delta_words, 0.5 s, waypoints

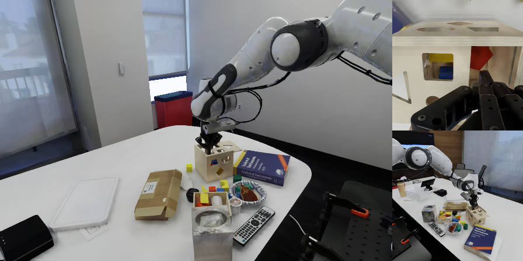R 45 487 951, -2 100 7, -92 1 -39, 0. Camera 616, -1 37 93, 100 3 0

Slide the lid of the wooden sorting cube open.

R right 49 down 2 away 26 tipaway 1 tipleft 1
